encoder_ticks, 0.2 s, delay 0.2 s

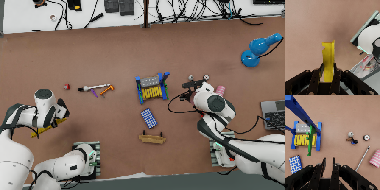R joints 26 -20 20 -149 -2 142 38, 353 -211 246, 25 4 -97, 15 -99 0, 22. L joints 8 -25 1 -160 27 110 54, 235 654 189, -40 34 -85, -85 -50 19, 33. Camera 237 72 1203, 14 -1 -99, -7 -100 0
2343,1820,2272,356,2025,3667,2481,22,2139,1761,2057,225,2355,3302,2666,33

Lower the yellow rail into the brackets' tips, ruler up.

2344,1813,2272,352,2026,3667,2481,22,1915,1742,1894,283,2322,3153,2862,0
